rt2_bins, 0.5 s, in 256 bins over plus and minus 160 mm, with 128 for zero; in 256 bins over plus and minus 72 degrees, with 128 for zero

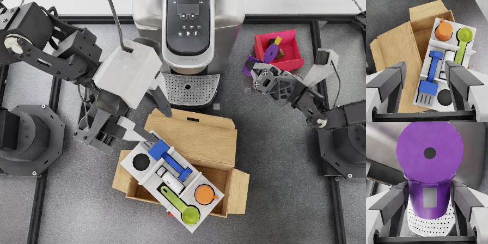R 158 -160 178, 75 57 -34, 16 -66 -74, 41. L -52 47 397, -29 -58 -76, -90 43 2, 39. Camera -165 1 815, 27 2 -96, 1 -100 -2

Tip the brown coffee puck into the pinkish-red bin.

0 92 153 142 118 115 148 148 128 128 128 128 128 128 112
